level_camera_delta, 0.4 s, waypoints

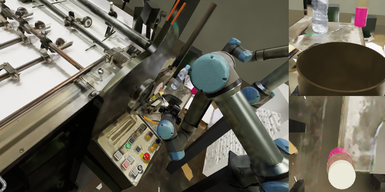R 756 422 1063, 0 100 1, -89 0 45, 88. L 428 573 658, 43 34 84, 89 1 -46, 79. Camera 479, 25 60 76, 92 -39 0

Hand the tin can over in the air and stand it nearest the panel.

R500535505501499500478 L491493483500500500509
